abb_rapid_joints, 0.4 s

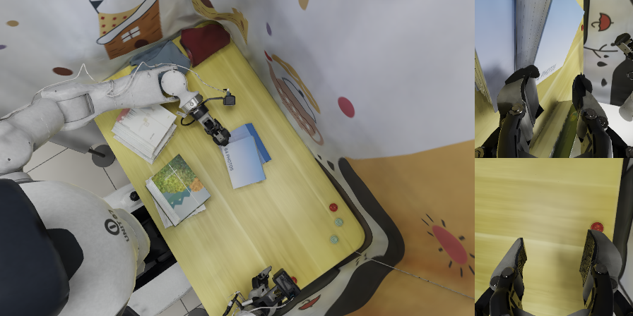R joints -119 -54 112 -137 -46 6 60, 336 -323 164, 66 13 -74, 13 -99 -6, 61. L joints 58 -61 -55 -61 -16 -22 -63, 434 113 79, 16 -92 -35, -12 -37 92, 34. Camera 348 -95 1086, 9 13 -99, 84 -54 0
T_ROB_R: MoveAbsJ [-118.9,-54.2,112.4,-136.6,-46.5,6.3,60.1], vmax, fine, tool0;
T_ROB_R: g_MoveTo 61.2;
T_ROB_L: MoveAbsJ [58.5,-61.1,-55.4,-60.6,-15.9,-22.4,-62.7], vmax, fine, tool0;
T_ROB_L: g_MoveTo 33.9;

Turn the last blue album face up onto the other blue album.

T_ROB_R: g_MoveTo 60.1;
T_ROB_L: MoveAbsJ [61.1,-57.0,-56.0,-67.1,-9.5,-15.4,-59.6], vmax, fine, tool0;
